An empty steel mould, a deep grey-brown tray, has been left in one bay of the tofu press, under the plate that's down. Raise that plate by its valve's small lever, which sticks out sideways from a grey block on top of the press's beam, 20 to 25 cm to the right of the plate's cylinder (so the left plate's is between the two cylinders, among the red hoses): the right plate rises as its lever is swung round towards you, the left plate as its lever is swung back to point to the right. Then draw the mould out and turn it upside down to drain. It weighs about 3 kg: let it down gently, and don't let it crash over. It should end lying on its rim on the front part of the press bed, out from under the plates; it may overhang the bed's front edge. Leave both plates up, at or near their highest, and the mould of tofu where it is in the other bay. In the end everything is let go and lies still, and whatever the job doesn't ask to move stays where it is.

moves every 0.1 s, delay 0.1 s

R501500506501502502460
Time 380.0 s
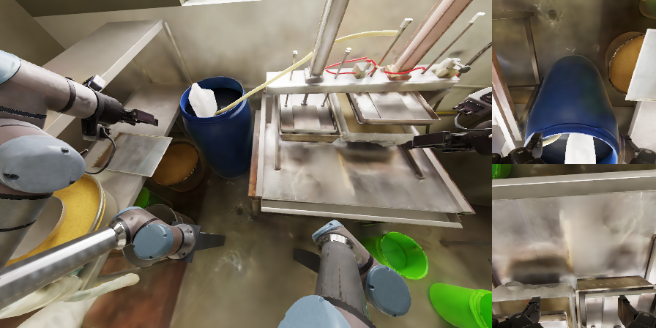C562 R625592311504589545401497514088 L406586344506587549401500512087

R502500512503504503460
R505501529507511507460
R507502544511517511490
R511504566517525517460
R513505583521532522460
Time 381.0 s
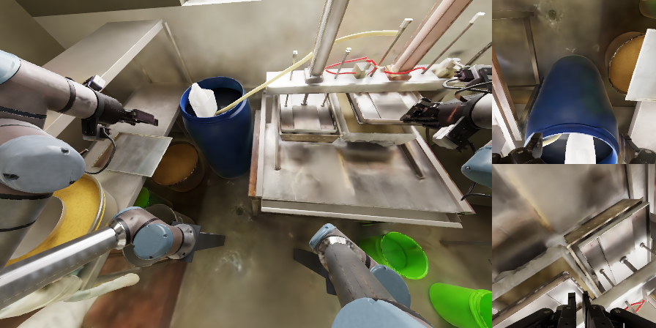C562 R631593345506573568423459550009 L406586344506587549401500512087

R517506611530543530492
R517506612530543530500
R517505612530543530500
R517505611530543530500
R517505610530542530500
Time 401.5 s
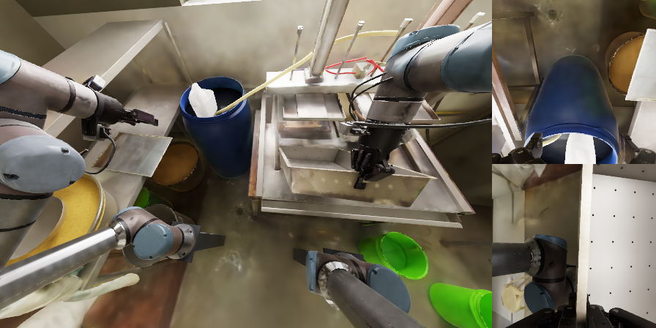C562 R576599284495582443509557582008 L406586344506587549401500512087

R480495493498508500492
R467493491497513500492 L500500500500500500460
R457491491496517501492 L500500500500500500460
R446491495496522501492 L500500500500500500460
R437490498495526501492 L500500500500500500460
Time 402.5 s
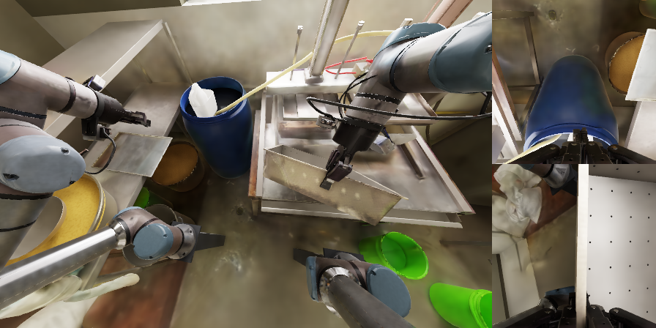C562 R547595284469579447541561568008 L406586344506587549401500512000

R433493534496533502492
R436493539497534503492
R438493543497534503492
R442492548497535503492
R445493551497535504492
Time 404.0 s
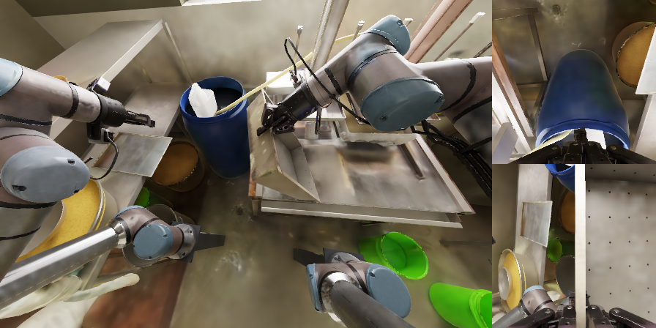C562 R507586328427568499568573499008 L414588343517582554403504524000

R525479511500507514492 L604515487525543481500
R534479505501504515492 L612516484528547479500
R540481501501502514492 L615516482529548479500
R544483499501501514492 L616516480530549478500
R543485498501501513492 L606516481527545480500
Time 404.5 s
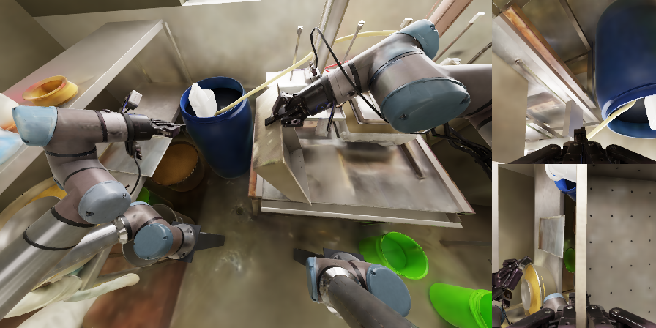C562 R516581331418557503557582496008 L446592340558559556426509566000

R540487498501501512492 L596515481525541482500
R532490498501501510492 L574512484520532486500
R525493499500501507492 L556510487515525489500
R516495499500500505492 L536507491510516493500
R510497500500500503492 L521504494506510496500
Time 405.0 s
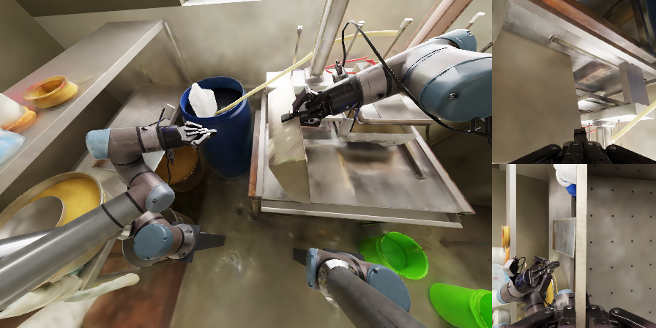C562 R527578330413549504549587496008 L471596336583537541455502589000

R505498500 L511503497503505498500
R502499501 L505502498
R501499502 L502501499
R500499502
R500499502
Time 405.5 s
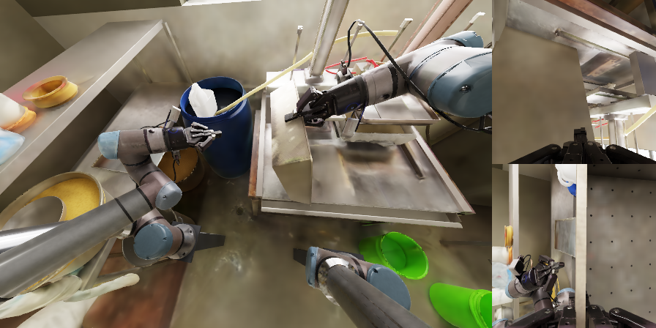C562 R528578330412548504548588496008 L474596336586534538459500591000

hold
hold
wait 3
R506499499500500501492
R512498499500500503492
R517498498500500504492
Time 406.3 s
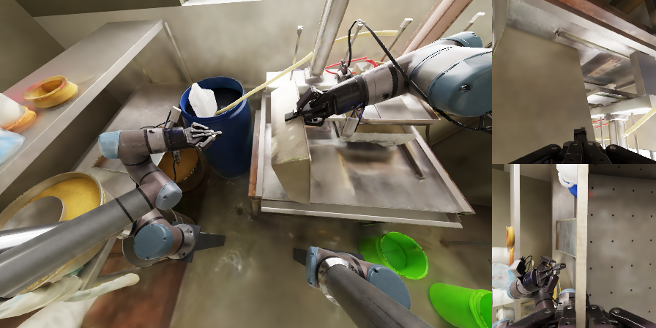C562 R529577330412547504547588496008 L474596336586534538459500591000

R521498498501500505492
R523498498501500506492
R524498498501500506492
R524498498500500506492
R519499498500500505492
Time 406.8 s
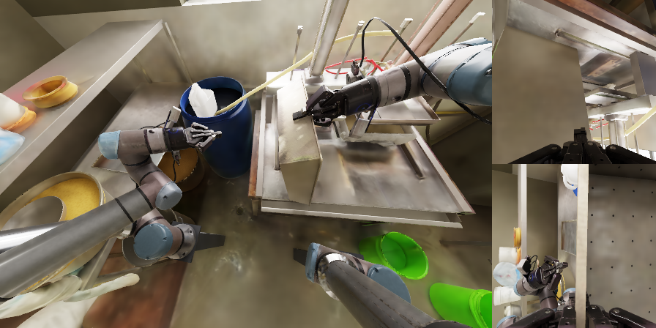C562 R535576330409541505541591497008 L474596336586534538459500591000

R519499498500500505492
R520500498500500505492
R521500498500500505492
R523500497500500505492
R524500497500500506492
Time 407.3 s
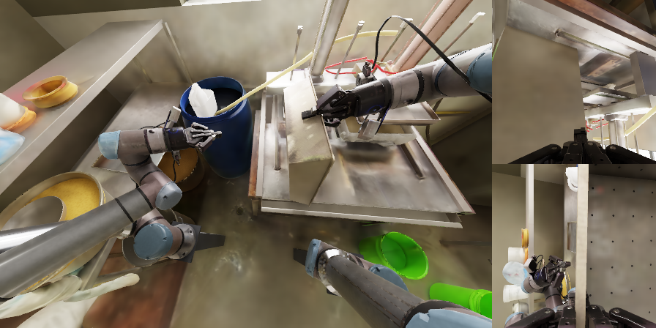C562 R541575330407536505536593497008 L474596336586534538459500591000

R525500497500499506492
R525500497500499506492
R520501497500499505492
R519500497500499504492
R520499497500500505492
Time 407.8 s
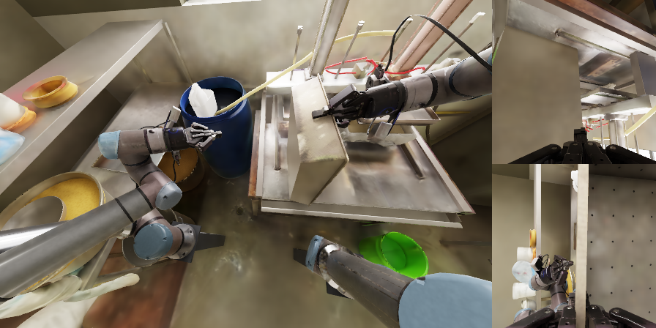C562 R548575329405531505531595497008 L474596336586534538459500591000

R521498497500500505492
R523498497500500505492
R524497496499499506492
R525496496499499506492
R525495496499499506492
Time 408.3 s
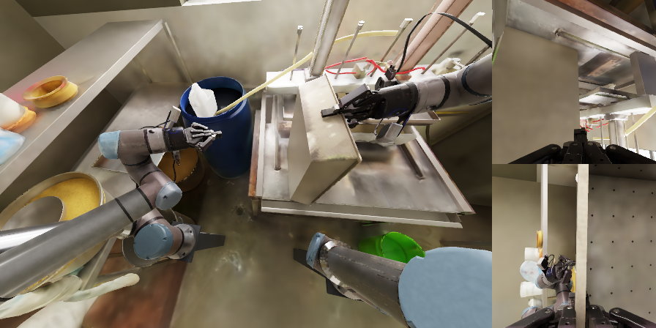C562 R554574329404526506526597498008 L474596336586534538459500591000

R520495497500499505492
R520496497500499505492
R520497497500500505492
R522497496500500505492
R523498496500500506492
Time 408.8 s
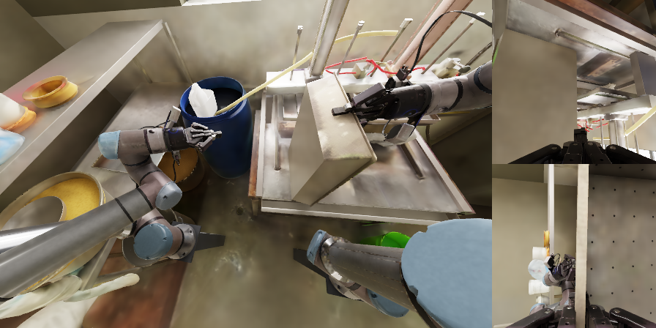C562 R560573329402521505521598498009 L474596336586534538459500591000

R524499496500499506492
R523499496500499506492
R523500496500499506491
R519500496500499505491
R518501496500499505491
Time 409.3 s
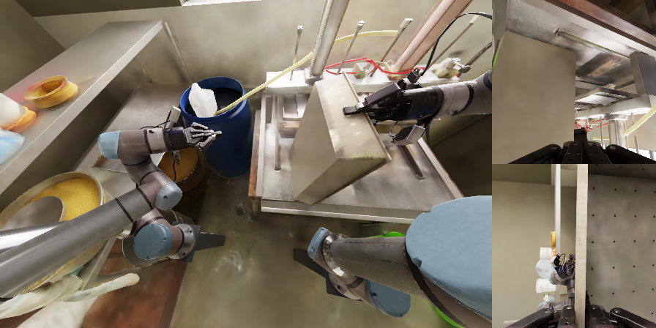C562 R568572329401515506515599498009 L474596336586534538459500591000

R517501496500499505491
R516501496500499504491
R515500496500499504491
R514500496499499504491
R513500496499499503491
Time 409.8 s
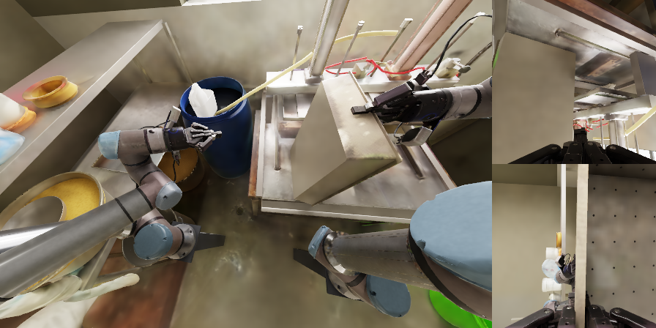C562 R572572328401511506511599499009 L474596336586534538459500591000

R512499496499499503491
R511499496499499503491
R510498496500499503491
R509498496
R507498497
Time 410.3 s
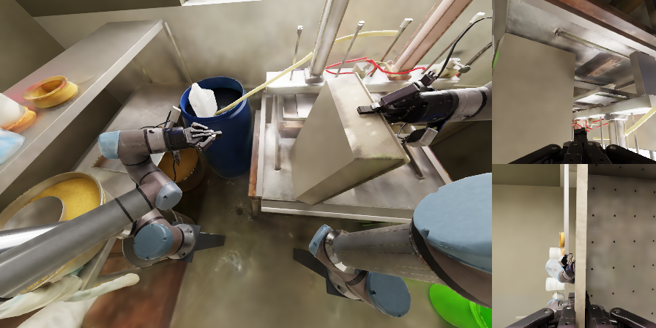C562 R576572328401508506508600499009 L474596336586534538459500591000

R506499497
R505500497499499502491
R505501497
R506501496
R506501496499499503490
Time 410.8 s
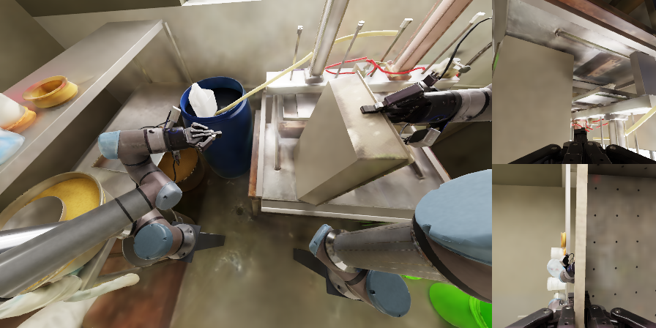C562 R577572328400507506507600499010 L474596336586534538459500591000

R505501496
R504500496
R504500497
R504499497
R504499497
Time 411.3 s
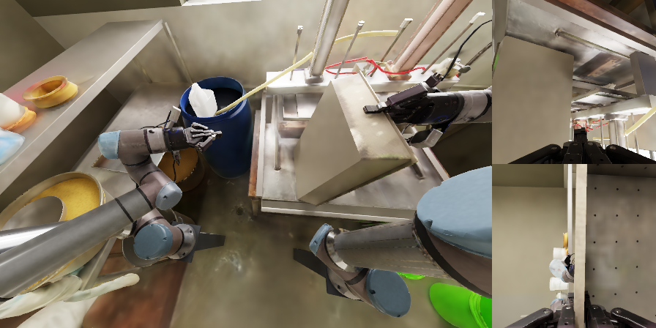C562 R579571328400505506505600499011 L474596336586534538459500591000

R504498497500499502490
R504498497
R504498497
R502498497
R501499496
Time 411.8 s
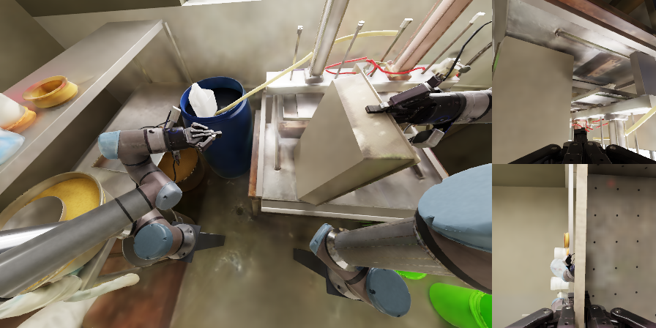C562 R581571328400505506505600499010 L474596336586534538459500591000

R500500496
R500500496
R500500500500500500490
hold
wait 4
R499500498
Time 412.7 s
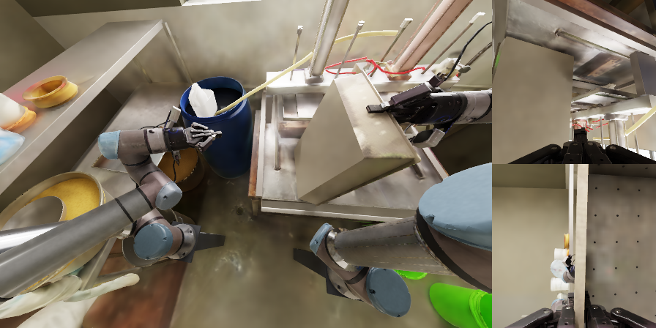C562 R581571328400505507505600500011 L474596336586534538459500591000

R499500498
R499500498
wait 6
L506500500
L512499500
L529498499
L544497499
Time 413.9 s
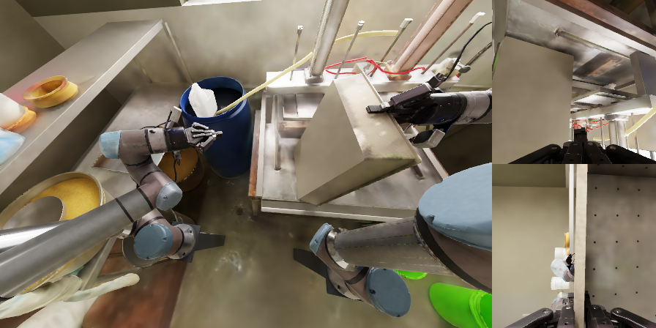C562 R581571328400504506504600499011 L475596336586534538459500591000

L566495498
L584494497
L598493497
L606492496
L611492495
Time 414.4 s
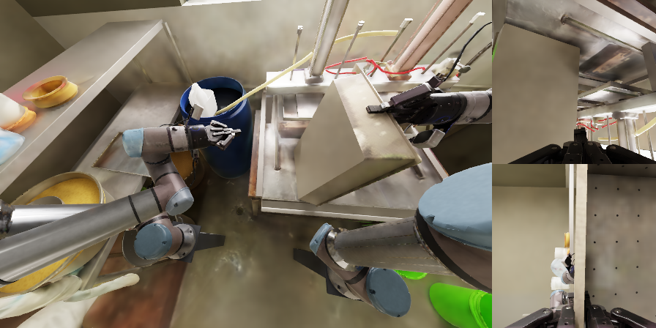C562 R581571328400504506504600499011 L494595336586535538459500591000

L613491495
L615492495
L615492495
L613492495
L610493495
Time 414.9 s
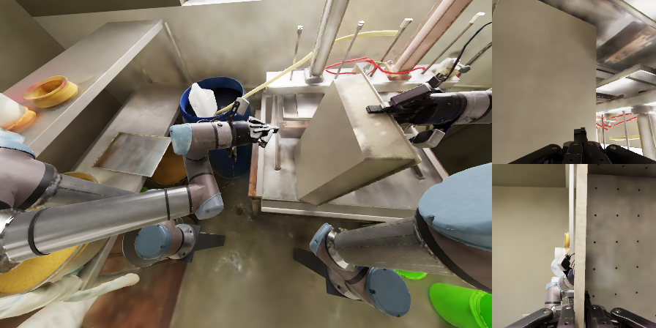C562 R581571328400504506504600499011 L528593335586535538459500591000

L596494496
L583496496
L565498496
L552500497
L541501497
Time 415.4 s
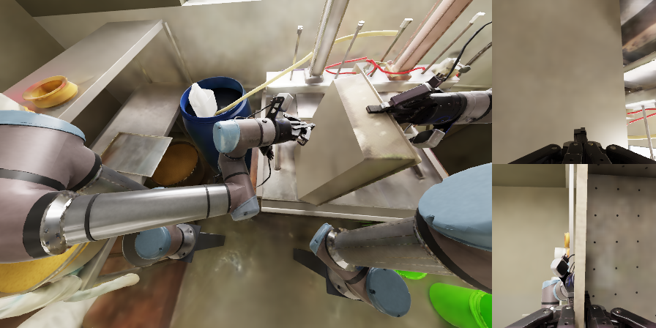C562 R581571328400504506504600499011 L557591334586534538459500591000

L533502497
L522501498
L514501498
L508501499
L504501499
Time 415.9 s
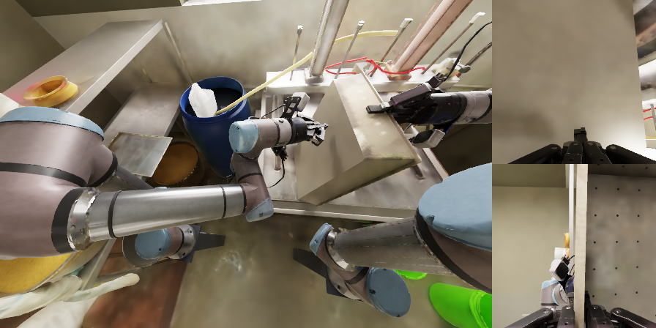C562 R581571328400504506504600499011 L565591334586534538459500591000

L502501500
hold
hold
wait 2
R501500500500500500535
R501500500500500500535
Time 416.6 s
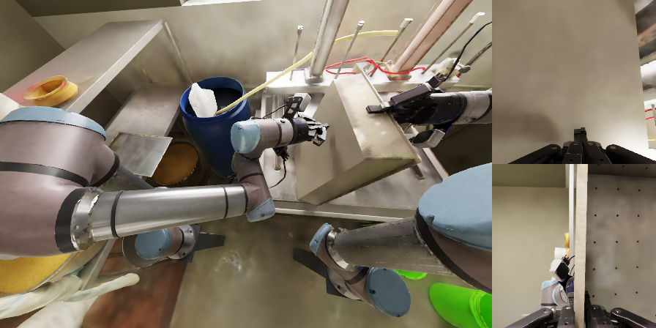C562 R581571328400504506504600499011 L565591334586534538459500591000

R501500500500500500535
R501500500500500500535
R500500500500500500525
R500500499500500500511
hold
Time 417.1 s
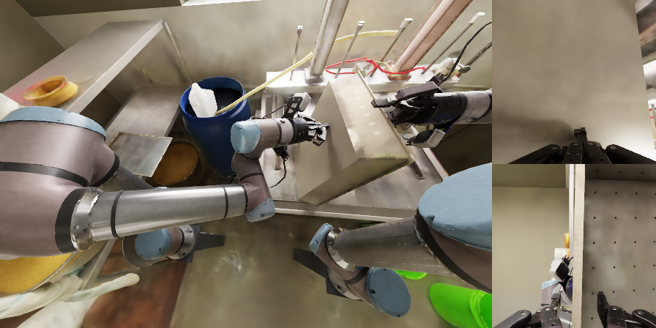C562 R581571328400504506504600499046 L565591334586534538459500591000

L501499498
L501499497
L501499497
L501499498
L501499498
hold
R506500500
R511499500
R527499499
R542498498
R552498497
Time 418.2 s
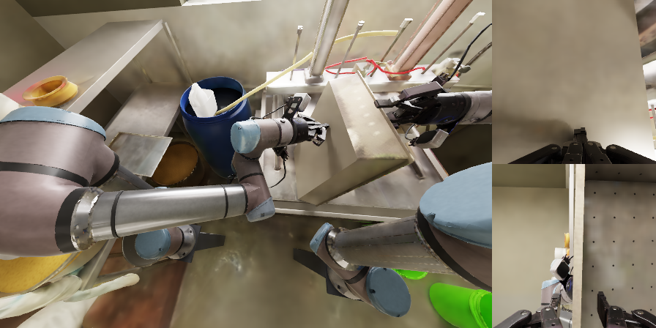C562 R583571327400505506505600499046 L565591334586534538459500591000

R558499496502500500500
R549501496511499498500
R539503496520498497500
R529507496532496495500
R522509495541496494500
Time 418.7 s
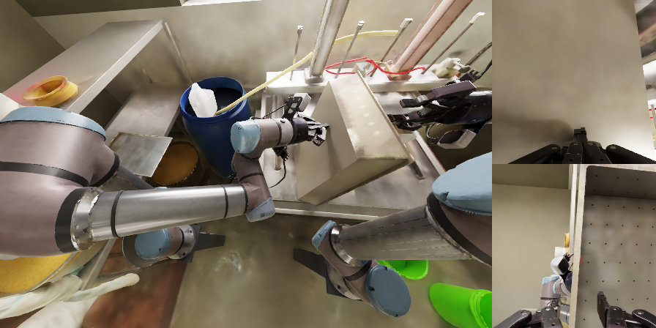C562 R598571326400505506506600507046 L565591334586534538459500591000

R519512495549495493500
R517513495553495492500
R516514495555494491500
R515514495556494491500
R515514494556494491500
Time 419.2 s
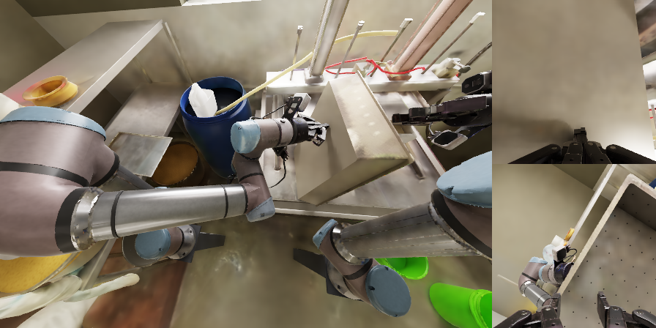C562 R603574325401509505511584554046 L565591334586534538459500591000

R515514494557494491500
R514513494556494491500
R514513494556495492500
R513512495551495492500
R512511495546496493500
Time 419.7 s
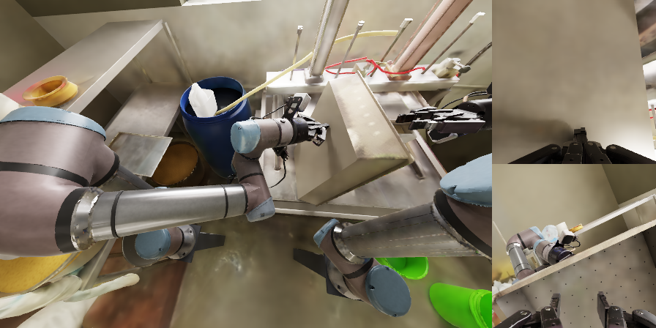C562 R608578323401515506511533594046 L565591334586534538459500591000

R509508496536497494500
R507506497527497496500
R504504498517498497500
R503502499510499498500
R501501500505499499500
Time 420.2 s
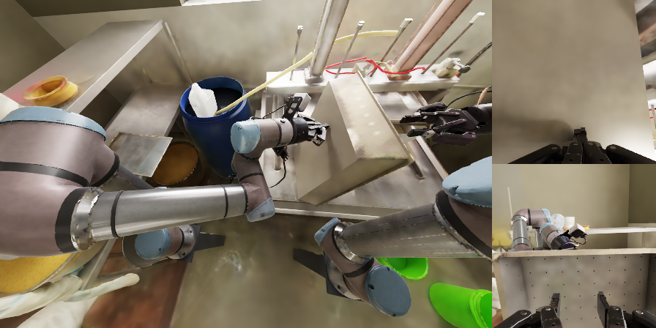C562 R610580322402517509509502600046 L565591334586534538459500591000

hold
hold
hold
hold
R500501501 L503499499
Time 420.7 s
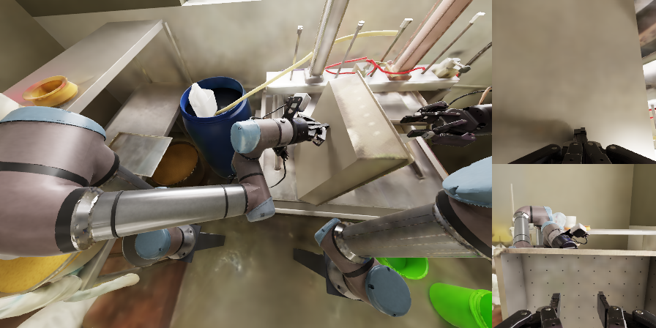C562 R610581322402518508509500600046 L565591334586534538459500591000

R500501502 L505499499
L509498499
L512498499
L516498498
L520498498
L525497498
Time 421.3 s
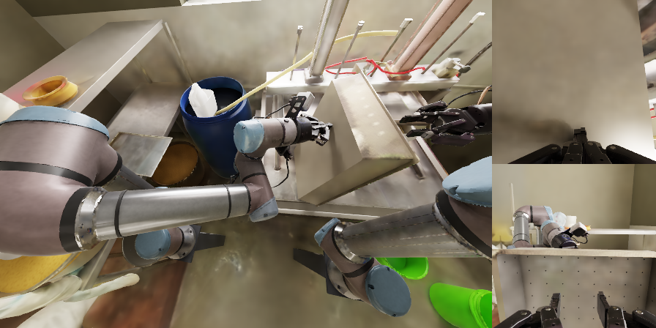C562 R610581322402518508508500600046 L568591334586534538459500591000

L530497498
L535497497
L539498497
L544498497
L548499496
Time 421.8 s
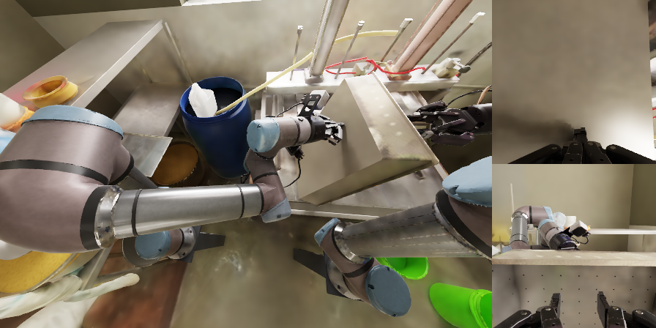C562 R610581322402518508509500600046 L578590333586534538459500591000

R510503499 L554501496
R519506498 L559503496
R534513497 L544505496
R547520496 L529506497
R556527496 L509510498500500501500
